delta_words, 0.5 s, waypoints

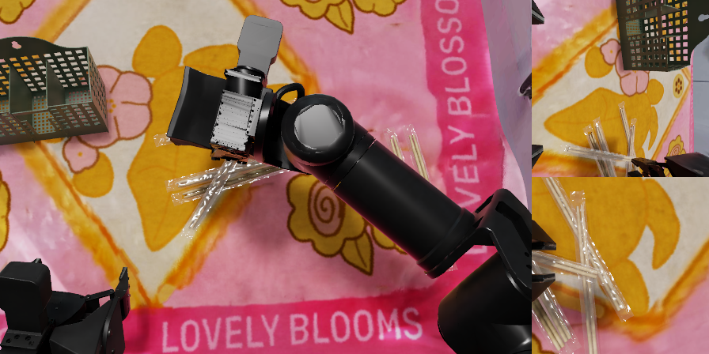R -36 890 329, -2 98 21, 97 7 -23, 21. L -235 859 142, 10 61 79, 99 -3 -11, 105. Camera 952, 0 96 29, 100 0 0

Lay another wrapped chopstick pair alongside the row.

R left 6 down 1 away 1 tipaway 1 cw 17 tipleft 1 close 1
